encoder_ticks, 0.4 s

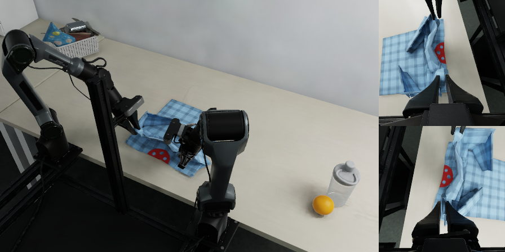R joints 27 77 -26 43 31 -102, 158 -106 78, 8 47 -88, 98 14 17, 12. L joints -34 81 -29 -50 32 108, 166 87 89, 7 -51 -86, -98 13 -16, 12. Camera -550 -531 955, 64 36 -67, 49 -87 0
2350,2927,1747,2533,2402,887,12,1661,2971,1715,1475,2415,3278,12

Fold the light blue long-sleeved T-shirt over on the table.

2350,2921,1734,2527,2391,897,0,1661,2971,1715,1475,2416,3278,0
